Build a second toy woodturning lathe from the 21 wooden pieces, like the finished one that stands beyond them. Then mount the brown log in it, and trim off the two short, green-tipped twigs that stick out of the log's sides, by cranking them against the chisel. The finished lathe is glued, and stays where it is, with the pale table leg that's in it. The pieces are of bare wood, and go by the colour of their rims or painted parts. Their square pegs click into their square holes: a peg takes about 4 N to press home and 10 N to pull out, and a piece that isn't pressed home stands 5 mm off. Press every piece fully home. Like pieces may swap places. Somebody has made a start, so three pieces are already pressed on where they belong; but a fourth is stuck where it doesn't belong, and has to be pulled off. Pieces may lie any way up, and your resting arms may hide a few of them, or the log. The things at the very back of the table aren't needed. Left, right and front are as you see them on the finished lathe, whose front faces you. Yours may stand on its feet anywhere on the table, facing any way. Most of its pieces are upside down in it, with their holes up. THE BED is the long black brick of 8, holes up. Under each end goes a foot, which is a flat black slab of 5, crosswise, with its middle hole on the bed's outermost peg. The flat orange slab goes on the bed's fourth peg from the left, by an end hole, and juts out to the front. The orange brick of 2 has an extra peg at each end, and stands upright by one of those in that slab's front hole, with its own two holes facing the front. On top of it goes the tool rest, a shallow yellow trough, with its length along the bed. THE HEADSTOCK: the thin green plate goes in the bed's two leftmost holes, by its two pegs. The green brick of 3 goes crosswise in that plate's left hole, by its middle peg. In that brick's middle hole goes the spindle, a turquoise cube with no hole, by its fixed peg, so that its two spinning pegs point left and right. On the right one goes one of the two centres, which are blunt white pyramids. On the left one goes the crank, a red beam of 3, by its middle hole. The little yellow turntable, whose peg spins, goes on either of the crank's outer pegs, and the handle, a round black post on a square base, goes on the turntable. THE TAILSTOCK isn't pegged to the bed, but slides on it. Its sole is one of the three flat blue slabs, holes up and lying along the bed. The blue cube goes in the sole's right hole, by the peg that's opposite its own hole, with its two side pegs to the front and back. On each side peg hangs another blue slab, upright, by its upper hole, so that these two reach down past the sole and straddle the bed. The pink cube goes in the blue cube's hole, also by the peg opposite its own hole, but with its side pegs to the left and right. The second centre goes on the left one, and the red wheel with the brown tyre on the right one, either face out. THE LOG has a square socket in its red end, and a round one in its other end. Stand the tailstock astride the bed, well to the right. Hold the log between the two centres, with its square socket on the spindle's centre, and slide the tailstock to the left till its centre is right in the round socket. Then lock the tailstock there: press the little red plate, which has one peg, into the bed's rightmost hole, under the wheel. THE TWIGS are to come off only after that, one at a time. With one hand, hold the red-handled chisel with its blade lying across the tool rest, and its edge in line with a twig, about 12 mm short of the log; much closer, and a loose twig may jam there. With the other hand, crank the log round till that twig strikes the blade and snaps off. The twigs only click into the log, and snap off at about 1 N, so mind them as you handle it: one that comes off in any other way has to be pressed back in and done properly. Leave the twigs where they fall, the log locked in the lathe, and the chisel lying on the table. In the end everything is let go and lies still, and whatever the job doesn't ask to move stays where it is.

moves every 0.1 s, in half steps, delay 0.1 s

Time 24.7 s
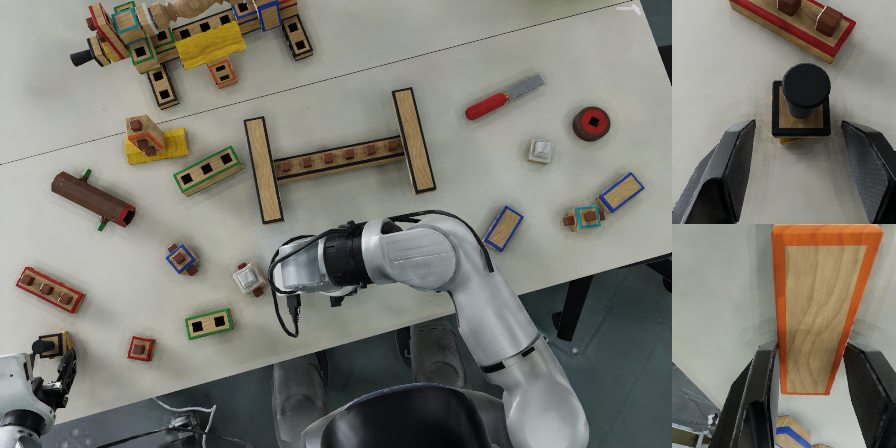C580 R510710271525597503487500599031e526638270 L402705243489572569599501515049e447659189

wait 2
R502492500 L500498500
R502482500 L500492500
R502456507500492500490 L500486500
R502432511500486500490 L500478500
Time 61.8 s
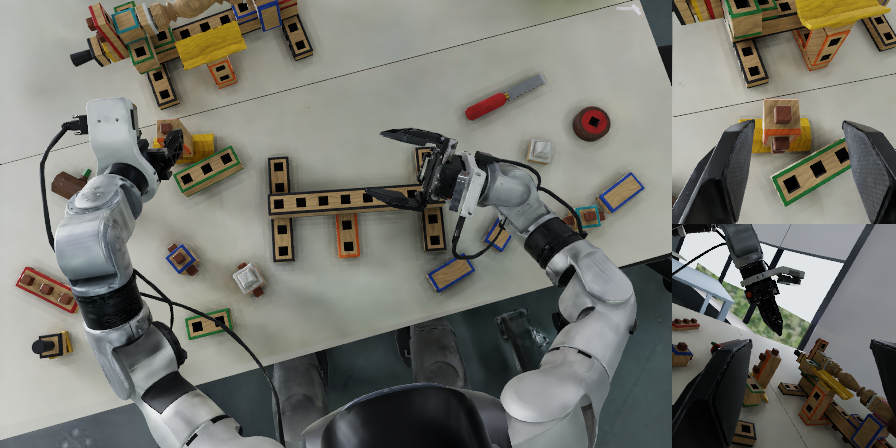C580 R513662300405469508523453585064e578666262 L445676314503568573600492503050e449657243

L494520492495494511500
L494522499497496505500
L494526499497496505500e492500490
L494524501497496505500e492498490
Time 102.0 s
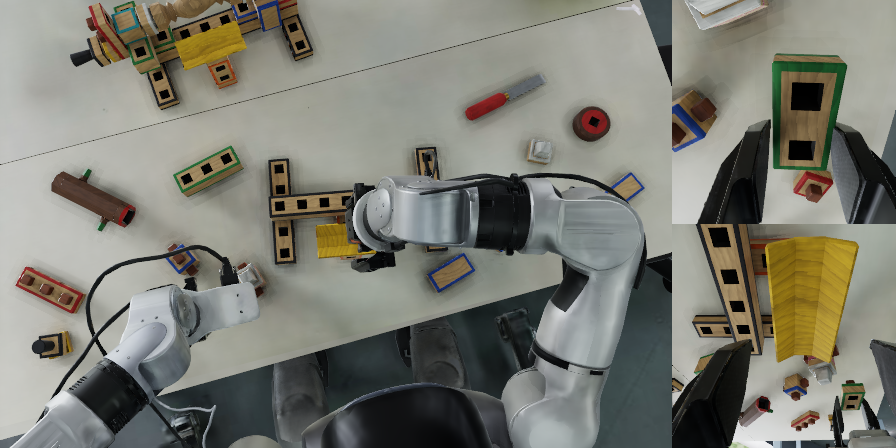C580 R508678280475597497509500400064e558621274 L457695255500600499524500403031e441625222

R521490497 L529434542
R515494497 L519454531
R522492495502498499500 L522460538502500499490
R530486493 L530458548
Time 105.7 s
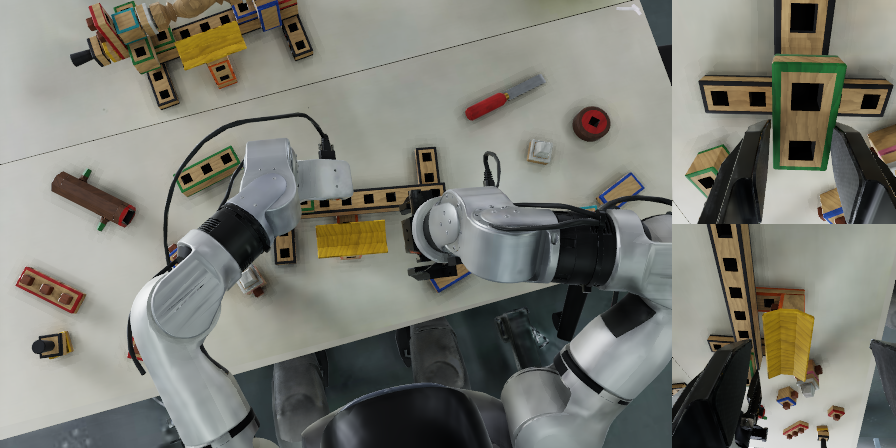C580 R524672278479598503513506401064e571614266 L485694294500600499512499401031e466631257

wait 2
L500502500
L498504500
L498506500
L497508497
L497510497
L499510496
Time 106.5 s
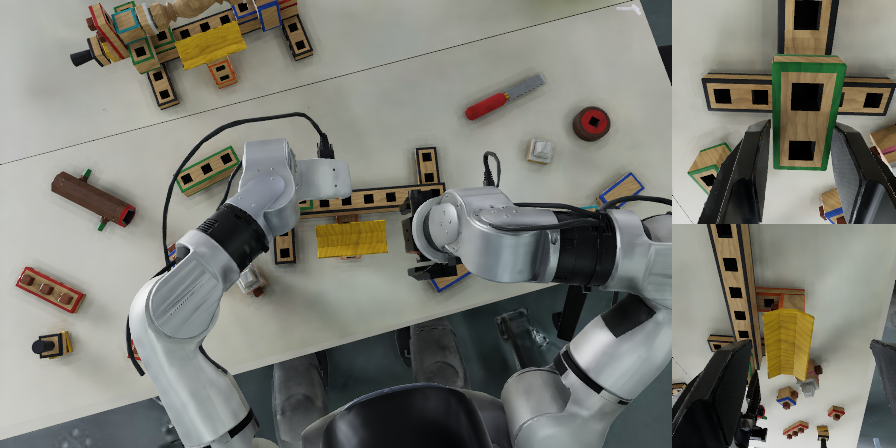C580 R524672278479598503513506401064e571614266 L484694295500600500512500401031e466631257

L499510498
L500510498
L500512498
L500512498
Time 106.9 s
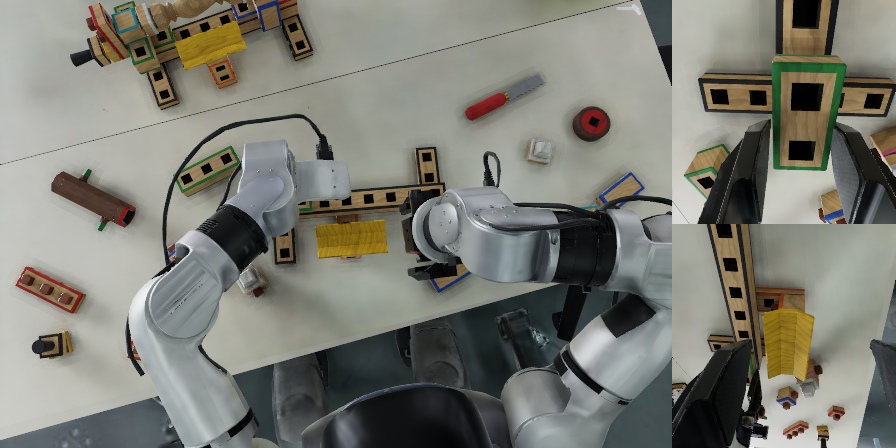C580 R524672278479598503513506401064e571614266 L484695294500600500512500401031e466631257

L500510498
L500506498
L500506498
L500506498
L500504498
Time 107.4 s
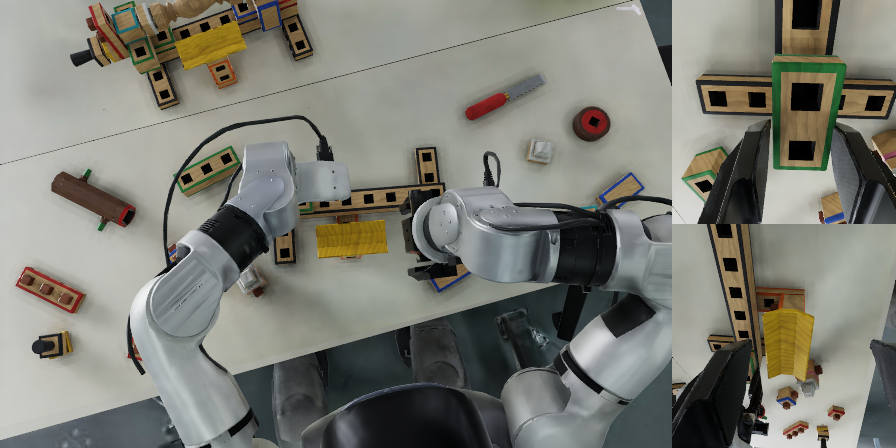C580 R524672278479598503513506401064e571614266 L484696294500600500512500401031e466632257

hold
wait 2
L500506498
L500508498
L500510498498498500490
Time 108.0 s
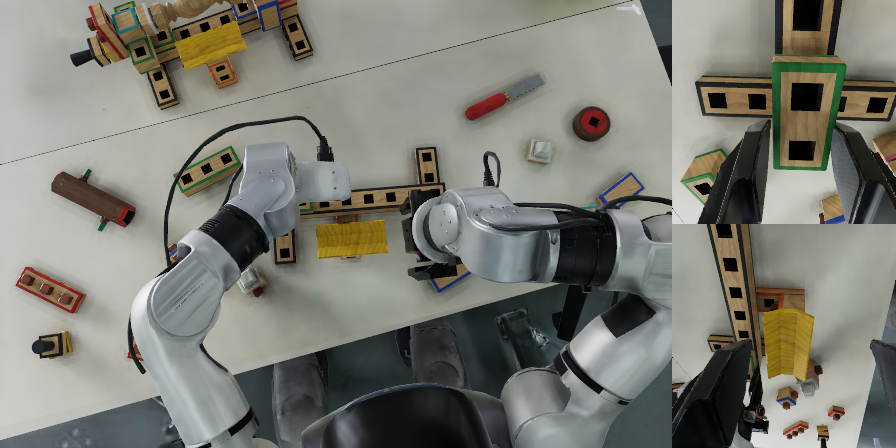C580 R524672278479598503513506401064e571614266 L484697294500600500512500401031e466632258

L500510498
L499512498
L501514494496500499490
L501518494
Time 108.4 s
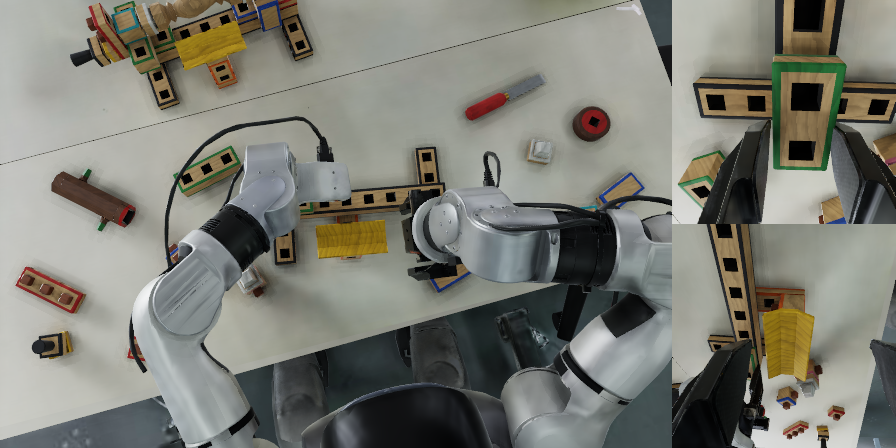C580 R524672278479598503513506401064e571614266 L484698294500600500513500401031e466633258

L499520494
L499518494
L499514494
L499512494
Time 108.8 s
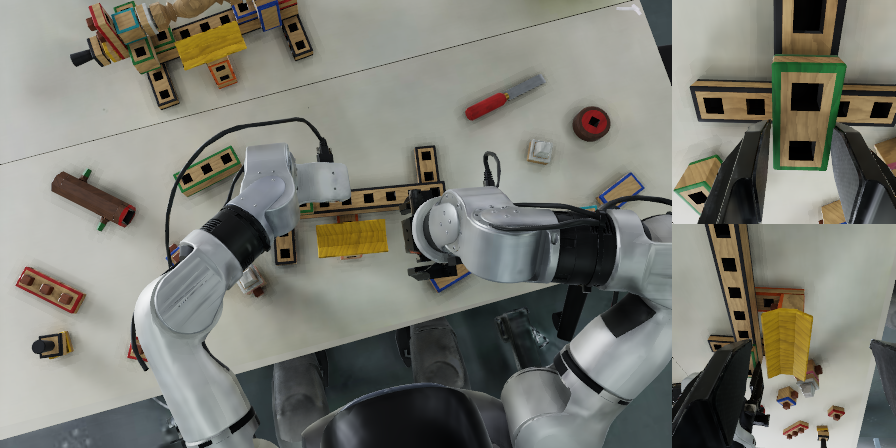C580 R524672278479598503513506401064e571614266 L484699294500600499513499401031e466634258

L499512494
L499510494
L499510494
L499512494
L499512494
L499510494500502500490
L499510494504502501490
L499512494
L499510494
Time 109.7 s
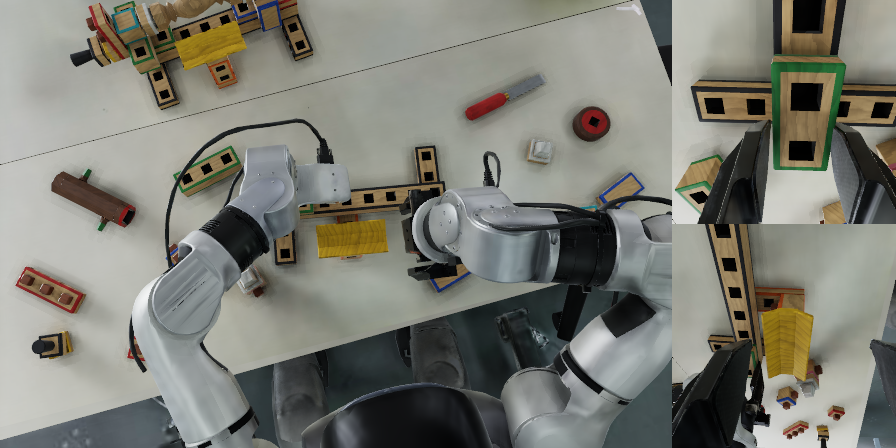C580 R524672278479598503513506401064e571614266 L484699294500600501512501401031e466633258

L501506496
L500502498
L500498498500500500490
L500494500
L500494500
L500494500
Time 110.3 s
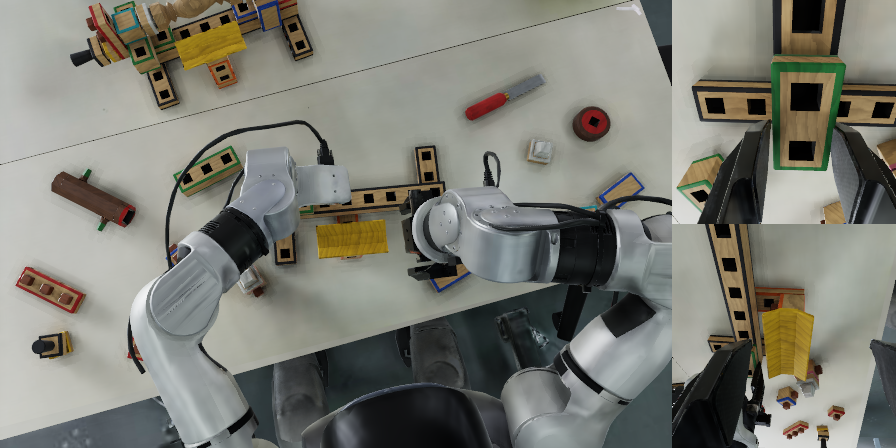C580 R524672278479598503513506401064e571614266 L484698294500600501512501401031e465633257

L500496500
L500496502
L500496502
L500496502
L500496502
L501496502
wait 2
L500500500
L500504500
L500504500500500500520
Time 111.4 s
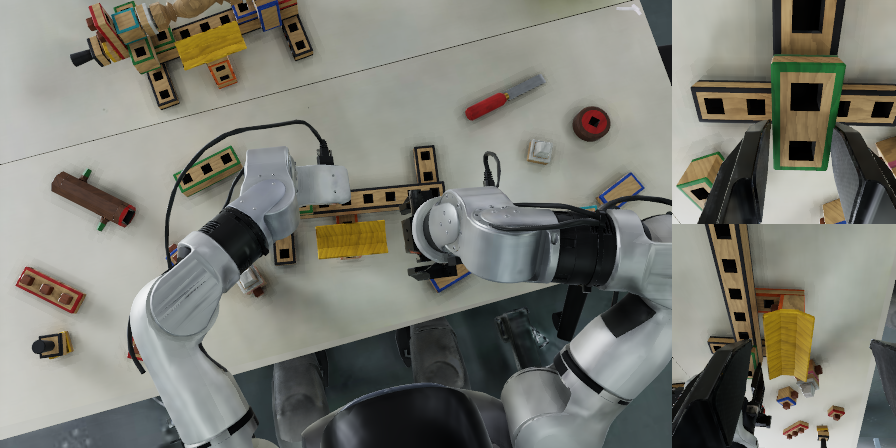C580 R524672278479598503513506401064e571614266 L484698294499600501512501401031e465633257

L500502500500500500520
L500502500500500500516
hold
hold
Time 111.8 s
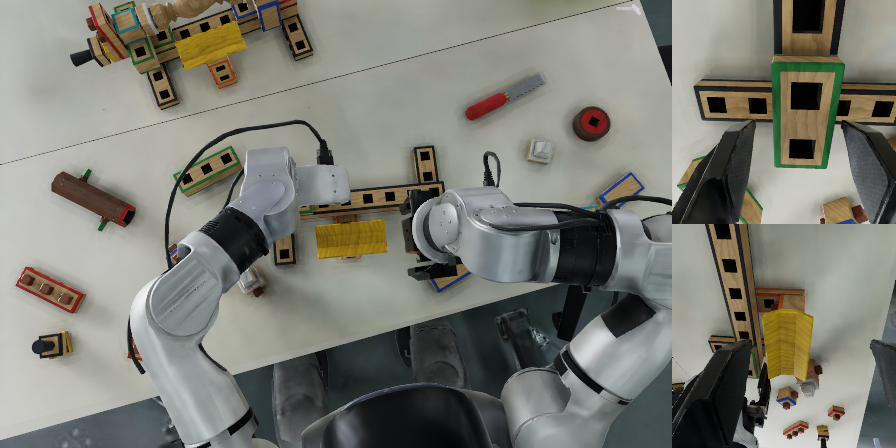C580 R524672278479598503513506401064e571614266 L484698294499600501512502401049e465632257

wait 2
L500490498
L502476499
L496448501500498500500
L487430503502494499500
L459432517506482499500
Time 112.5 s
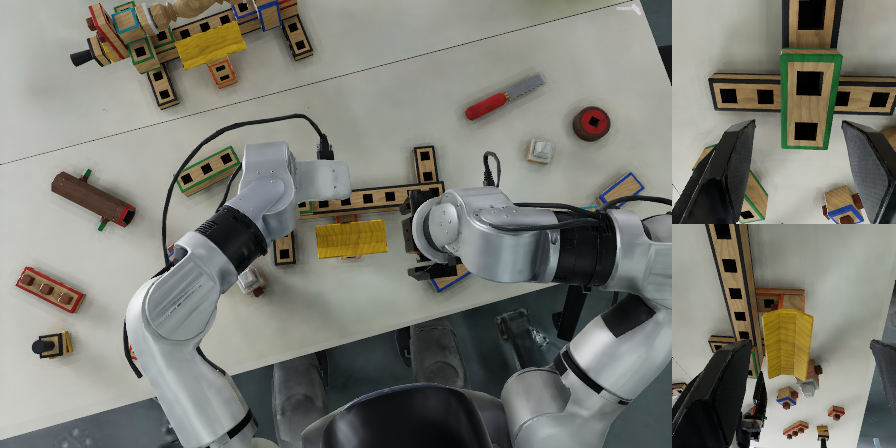C580 R524672278479598503513506401064e571614266 L484692295499600503512504401049e465630256

L438444526510472500500
L424466533514468503500
L418482534517468506500
L437492524513478505500
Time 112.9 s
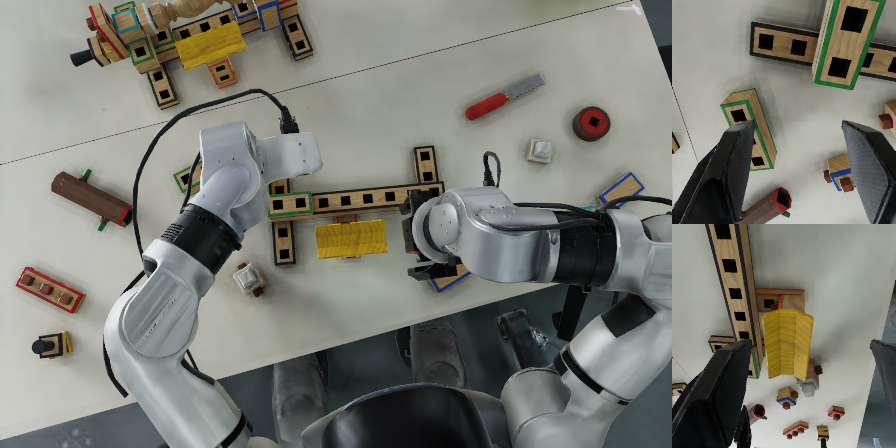C580 R524672278479598503513506401064e571614266 L472683300498599510530511405049e462626254

L435508521511478507500
L435518521511478507500
L435520521511478507500
L456510514509486504500
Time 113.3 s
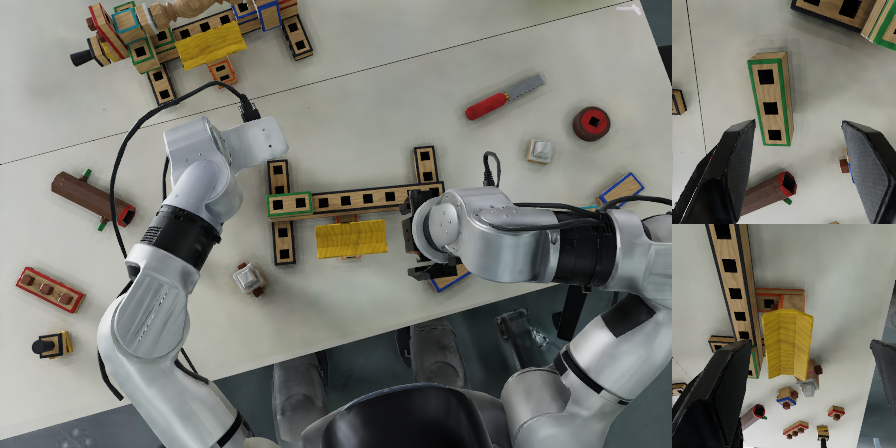C580 R524672278479598503513506401064e571614266 L462685304493599516542517411049e460628253

L471516511505492503500
L478524507503494505500
L482528508503496505500
L486522507
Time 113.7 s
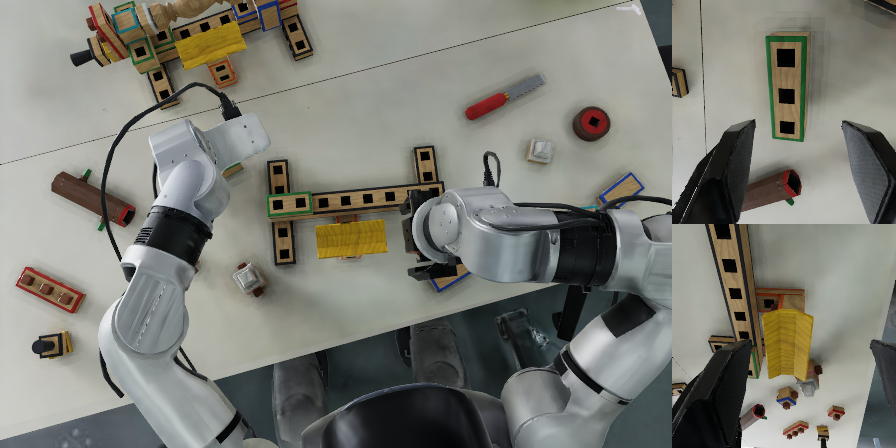C580 R524672278479598503513506401064e571614266 L458688305491598518546520413049e459631254

L488518507501498502500
L490516506
L490514506
L490514506501498502500
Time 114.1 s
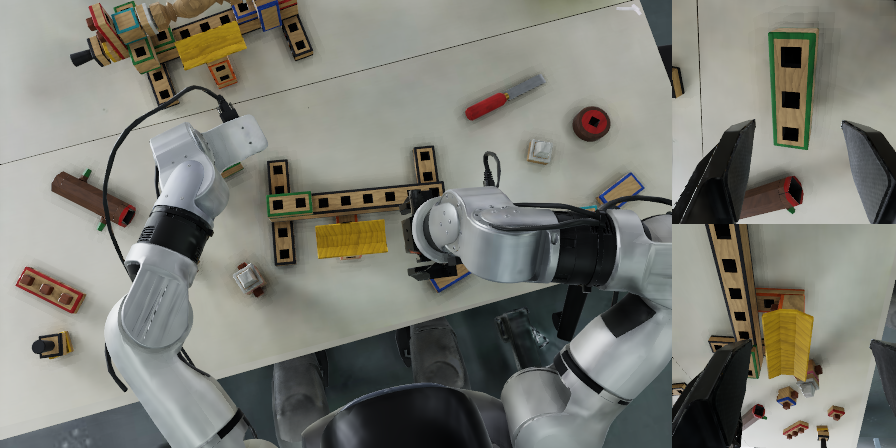C580 R524672278479598503513506401064e571614266 L457692306490598518547520414049e460633254

L490514506
L491510502
L493504502
L496502501
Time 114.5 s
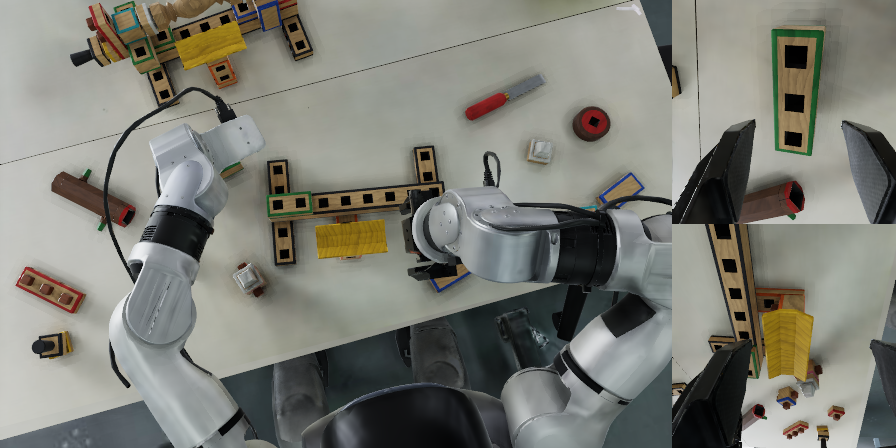C580 R524672278479598503513506401064e571614266 L456694307490598519547521414049e460635255

L494502499
L496502499
hold
L496500499
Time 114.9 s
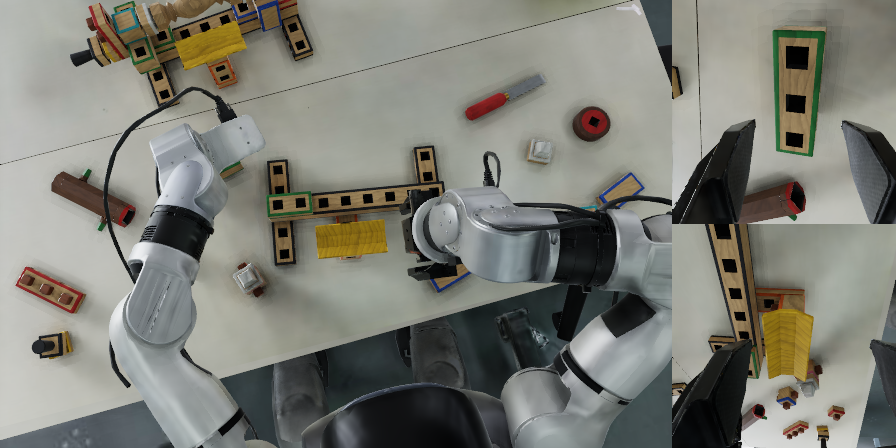C580 R524672278479598503513506401064e571614266 L456694307490598519547521414049e460635255

hold
hold
L498508501
L495516503
L495522505
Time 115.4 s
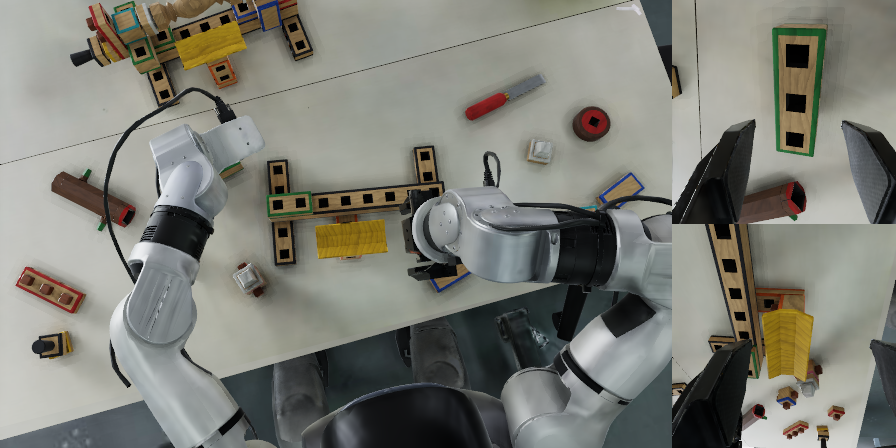C580 R524672278479598503513506401064e571614266 L455696307489598518547521415049e460636255

L499520506
L498520508
L498520508
L499514506
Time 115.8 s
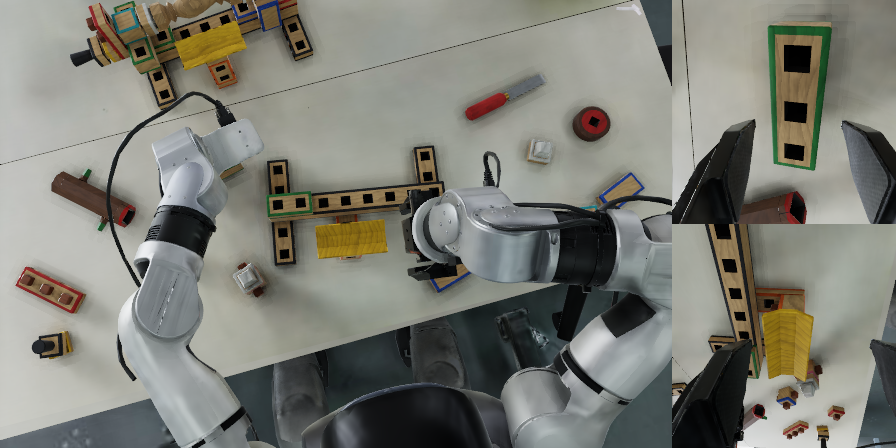C580 R524672278479598503513506401064e571614266 L455699307489598518547521414049e461639256

L501510506
L501510506
L501514506
L499512506
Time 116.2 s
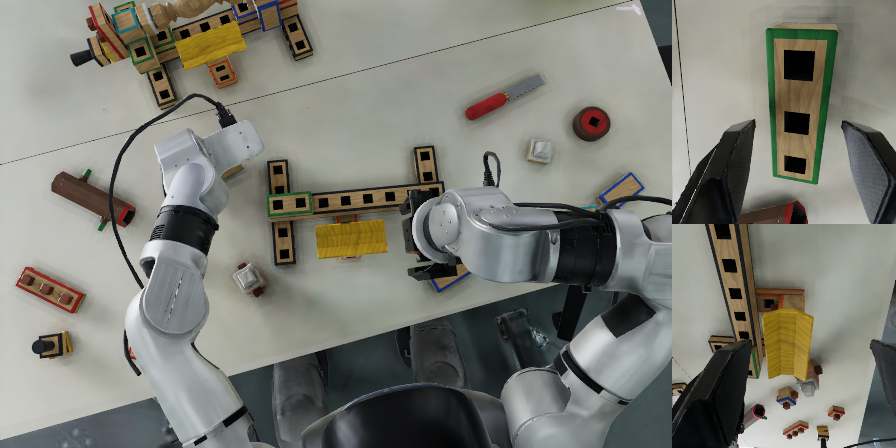C580 R524672278479598503513506401064e571614266 L454702308489598518547521414049e462641256

L501512506
L501510506
L501508506
L499504504502500500460
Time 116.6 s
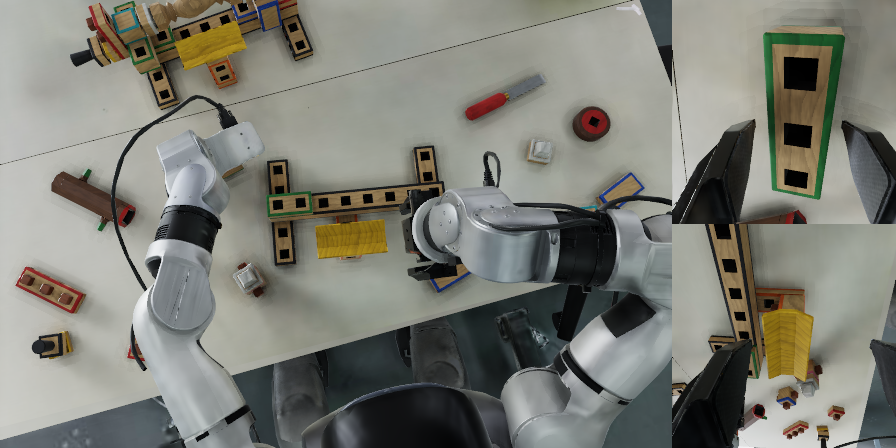C580 R524672278479598503513506401064e571614266 L454704308489598518547521414049e463643257

L500500502502500500460
L502500500502500500465
L502500500502500500466
L502500500500500500466
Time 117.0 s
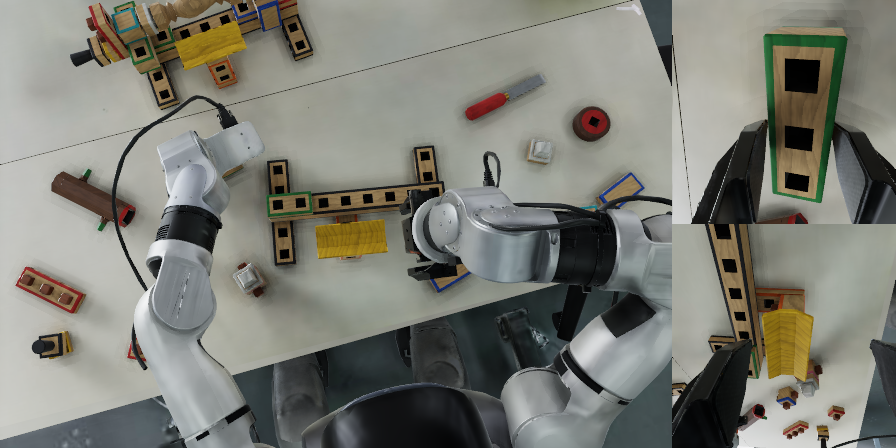C580 R524672278479598503513506401064e571614266 L454705309489598519547522415035e463643257

L502500500500500500466
hold
hold
hold
